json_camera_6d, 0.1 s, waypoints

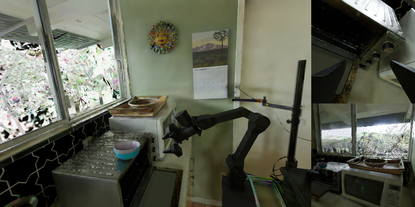R 49 224 815, -75 54 39, -1 -59 81, 86. Camera 624, -7 -97 -22
{"arm": {"position": [0.049, 0.224, 0.815], "rotation": [-0.665, -0.600, -0.445, -0.007, -0.591, 0.806], "gripper": 0.086}}

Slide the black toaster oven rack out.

{"arm": {"position": [0.055, 0.284, 0.777], "rotation": [-0.518, -0.353, -0.779, -0.244, -0.812, 0.530], "gripper": 0.086}}
